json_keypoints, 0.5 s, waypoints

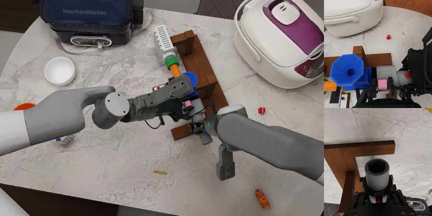R 391 -52 184, 25 18 -95, -48 88 4, 34. L 431 -3 229, 40 -70 -60, -87 -49 -2, 23. Camera 178 29 949, 30 5 -95, 16 -99 0
{"right": {"points": [361.9, -73.1, 298.3, 404.3, -75.2, 182.8, 378.5, -27.9, 185.1]}, "left": {"points": [382.9, 80.3, 300.8, 411.8, -13.7, 228.6, 449.7, 7.4, 229.4]}}

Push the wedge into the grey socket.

{"right": {"points": [361.7, -72.9, 298.3, 396.0, -60.0, 183.5, 386.4, -42.5, 184.4]}, "left": {"points": [375.9, 92.3, 308.5, 403.1, -1.1, 235.0, 441.7, 20.2, 235.4]}}
